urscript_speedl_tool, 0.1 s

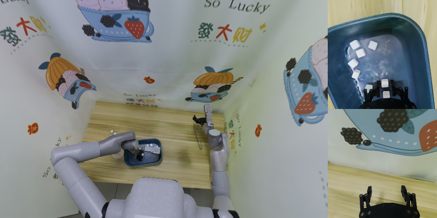R 244 1039 476, -9 60 79, 99 1 11, 70. L -153 1162 252, 14 99 0, -7 1 -100, 25. Camera 1181, 0 89 46, 100 0 0

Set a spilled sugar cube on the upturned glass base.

speedl(in_tool([0.000, 0.000, 0.000, 0.00, 0.00, 0.00]), a=5) # right
rq_move(0) # right
speedl(in_tool([0.003, -0.010, -0.018, 0.04, 0.00, 0.02]), a=5) # left
rq_move(161) # left
